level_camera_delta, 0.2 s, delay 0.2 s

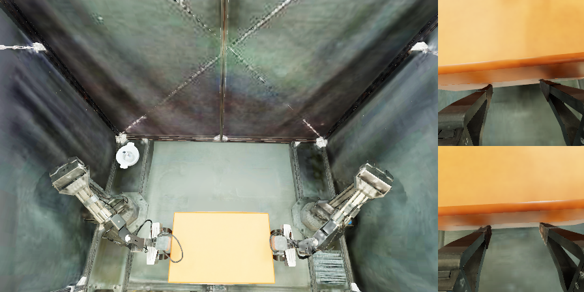R 221 1009 25, -65 76 0, 0 0 100, 61. L -194 1011 32, 65 76 -3, -3 -1 -100, 61. Camera 1136, 0 90 45, 100 -1 0

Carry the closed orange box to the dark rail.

R484478556502499504501 L514461555499502491501
